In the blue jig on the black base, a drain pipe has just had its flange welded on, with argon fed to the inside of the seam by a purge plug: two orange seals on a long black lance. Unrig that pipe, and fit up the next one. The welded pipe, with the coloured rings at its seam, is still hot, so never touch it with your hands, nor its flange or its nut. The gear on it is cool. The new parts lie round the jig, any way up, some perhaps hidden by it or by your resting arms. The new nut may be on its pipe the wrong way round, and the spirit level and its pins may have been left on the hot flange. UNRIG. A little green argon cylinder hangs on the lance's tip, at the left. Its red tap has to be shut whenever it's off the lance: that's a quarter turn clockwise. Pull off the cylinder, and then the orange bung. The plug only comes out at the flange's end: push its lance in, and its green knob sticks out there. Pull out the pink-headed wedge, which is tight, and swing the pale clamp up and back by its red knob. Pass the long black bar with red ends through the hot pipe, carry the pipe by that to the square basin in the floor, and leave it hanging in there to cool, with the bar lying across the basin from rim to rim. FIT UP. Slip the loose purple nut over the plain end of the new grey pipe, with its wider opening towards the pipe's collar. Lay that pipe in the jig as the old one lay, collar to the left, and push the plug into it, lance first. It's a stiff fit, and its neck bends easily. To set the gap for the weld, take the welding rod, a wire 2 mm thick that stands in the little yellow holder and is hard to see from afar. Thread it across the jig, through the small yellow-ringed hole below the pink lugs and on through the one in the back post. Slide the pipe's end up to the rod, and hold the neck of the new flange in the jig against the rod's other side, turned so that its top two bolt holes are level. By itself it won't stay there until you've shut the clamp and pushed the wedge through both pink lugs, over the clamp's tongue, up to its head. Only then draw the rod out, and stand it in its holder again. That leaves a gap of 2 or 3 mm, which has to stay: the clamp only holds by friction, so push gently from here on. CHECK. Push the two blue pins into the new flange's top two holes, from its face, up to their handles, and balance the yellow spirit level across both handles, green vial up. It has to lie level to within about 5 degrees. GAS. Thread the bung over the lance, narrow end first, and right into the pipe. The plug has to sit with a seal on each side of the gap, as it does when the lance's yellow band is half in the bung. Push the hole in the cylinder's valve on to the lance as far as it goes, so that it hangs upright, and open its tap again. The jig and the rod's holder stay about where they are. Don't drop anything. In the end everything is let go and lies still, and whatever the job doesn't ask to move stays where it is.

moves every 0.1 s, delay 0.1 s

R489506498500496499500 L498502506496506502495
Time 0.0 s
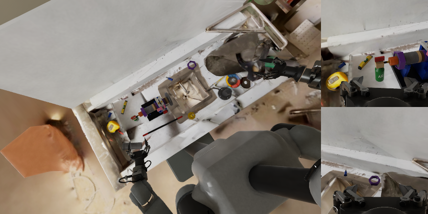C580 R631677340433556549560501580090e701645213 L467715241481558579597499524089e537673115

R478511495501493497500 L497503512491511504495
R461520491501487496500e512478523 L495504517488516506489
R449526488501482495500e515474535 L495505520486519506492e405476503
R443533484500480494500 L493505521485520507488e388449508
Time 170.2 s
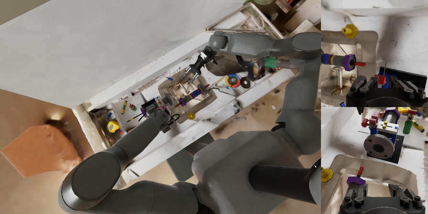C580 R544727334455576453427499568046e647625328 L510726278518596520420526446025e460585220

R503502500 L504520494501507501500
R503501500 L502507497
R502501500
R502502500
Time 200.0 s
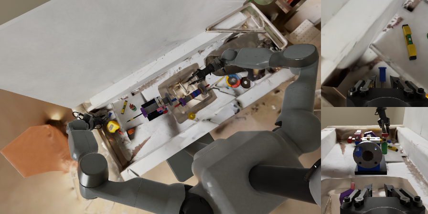C580 R549736334421542456451500587027e655637324 L404754280516592537592500462031e445629210

hold
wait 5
L501510504
L503520509
L505526510
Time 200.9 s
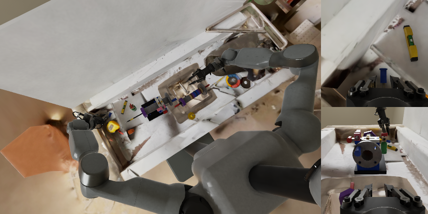C580 R549736335421542456452500588027e655637324 L404757282516591538593499462031e445631211

L504526510
L501519507
L500511504
L499504502500499501488
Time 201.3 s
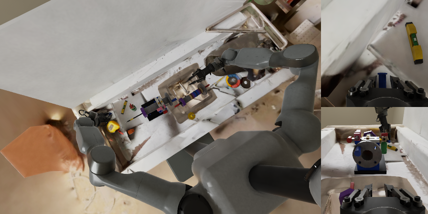C580 R549736335421542456452500588027e655637324 L407765285516591537592499462031e448639216

L500502501500499500488
L502501500500500499473
L500500500500500500479
L500500501500500500486
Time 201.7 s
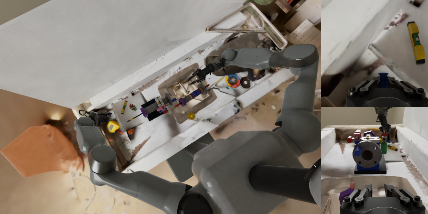C580 R549736335421542456452500587027e655637324 L406766285515591537593500463015e448640216

L501501500500501500486
L500501500500501500486
L502490500
L504480501
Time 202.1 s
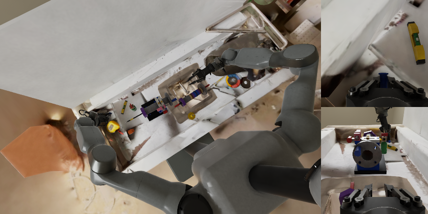C580 R549736335421542456452500587027e655637324 L406766285515591537593500462015e448639216

L514467505500502500490
L525461507500504500490
L535451512500505499490
L540446512500506499490
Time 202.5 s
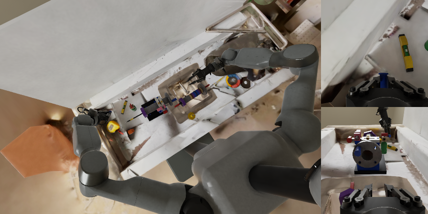C580 R549736335421542456452500587027e655637324 L412752287516592536592500460015e446625211

L541443513500507500490
L541443511500507500490
L543446513500507500490
L546449513500507500490
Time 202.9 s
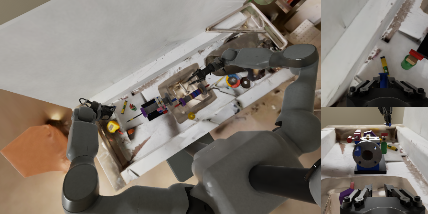C580 R549736335421542456452500587027e655637324 L427729292518592535588501452015e446608205

L555461515499509500490
L561472517499510500490
L567486519499511500490e505491510
L568494520499511500490e505496516
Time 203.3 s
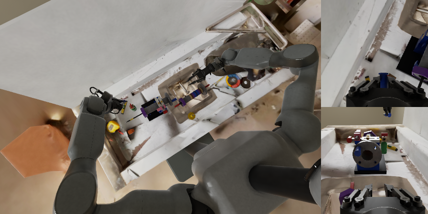C580 R549736335421542456452500587027e655637324 L448715299521593531582501442015e449597205

L570499519499511500490
L569500519499511500490
L569501518499511500490
L568502518499511500490
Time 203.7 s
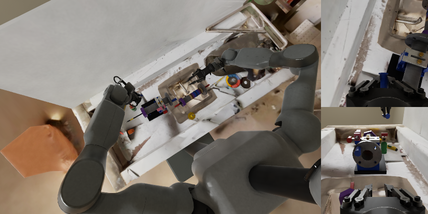C580 R549736335421542456452500587027e655637324 L476713307525593527572501431015e453595215

L568502518499511500490
L567501519499510500490
L567501519499510500490e528494543
L567501519499511500490e532494544
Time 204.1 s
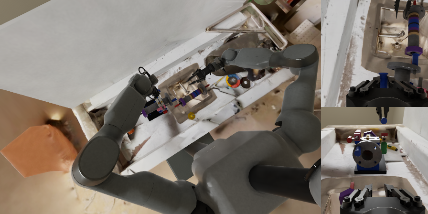C580 R549736335421542456452500587027e655637324 L499714314527594523563501422015e459594228

L559506518499510501490
L553511518499508501490
L538522512500506500490
L525529509500504500490
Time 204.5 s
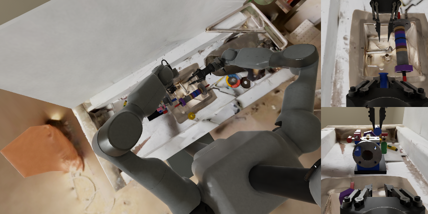C580 R549736335421542456452500587027e655637324 L527717322529594517550500413015e471596246

L509538503
L503541502
L495531498
L495518497e494516500
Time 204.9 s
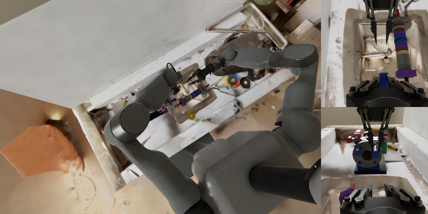C580 R549736335421542456452500587027e655637324 L531729324530594516548500412016e475604253

L494507499e492510496
L495502498
L496500498
L496500496
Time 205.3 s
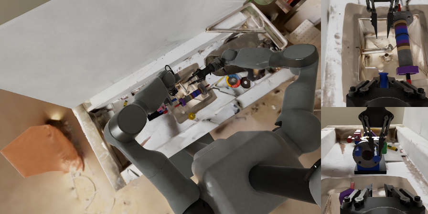C580 R549736335421542456452500587027e655637324 L529734323529594516548500412016e472608252

L497500497
L498500498
hold
hold
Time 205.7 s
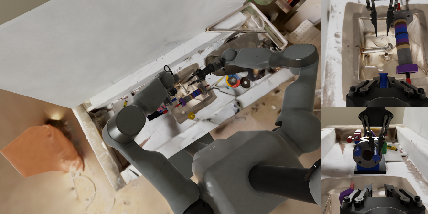C580 R549736335421542456452500587027e655637324 L528734322530594516548500412016e472608251

L498500498500500500509
L497500497
L496500497
L495500497
L494500497
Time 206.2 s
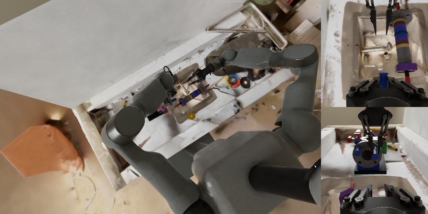C580 R549736335421542456452500587027e655637324 L527734321530594516548500412016e471607250

L495500497
L495500496
L495500496
L497500497
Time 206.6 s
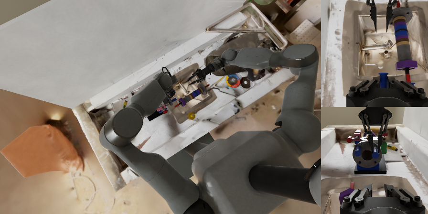C580 R549736335421542456452500587027e655637324 L525733320530594516548500412016e470607249

L499500499
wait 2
L497501498
L495501497
L495500497
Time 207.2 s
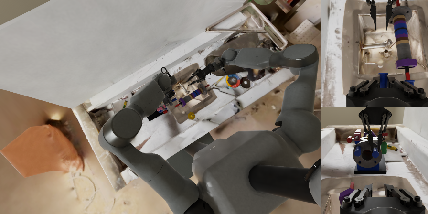C580 R549736335421542456452500587027e655637324 L524733319530594516548500412016e469607249

L496500497
L496500497
L496501497
L496500498
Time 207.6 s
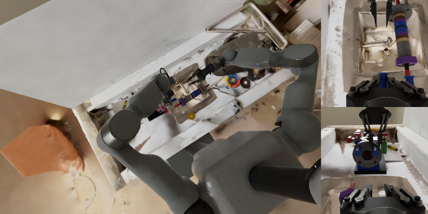C580 R549736335421542456452500587027e655637324 L522733318530594516548500412016e468606247

L497500497
L498500498
hold
hold
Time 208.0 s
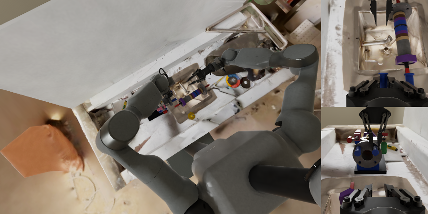C580 R549736335421542456452500587027e655637324 L521733318530594516548500412016e468606247

hold
L500500500500500500514
L500500500500500500512
L500500500500500500508
hold
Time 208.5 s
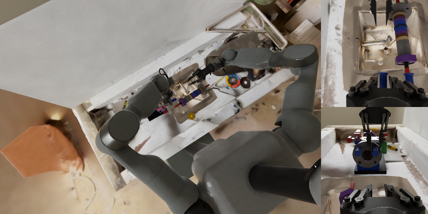C580 R549736335421542456452500587027e655637324 L521733318530594516548500412026e468606247

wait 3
L500490500
L501480501
L499470501
L498465499
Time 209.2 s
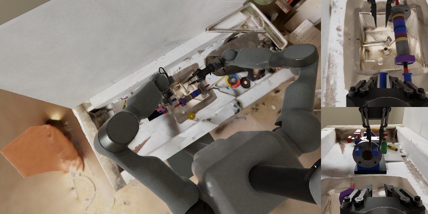C580 R549736335421542456452500587027e655637324 L521728317529594516548500412027e467602245

L489471493499500502500
L482479487498500503500
L469489476497500506500
L458495469495500509500
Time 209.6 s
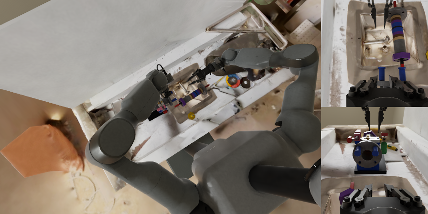C580 R549736335421542456452500587027e655637324 L517718315528595515548500412027e467595240

L458498466494500510500e504475486
L459498468495500509500e506475488
L466507473496500508500
L472516477496499506500
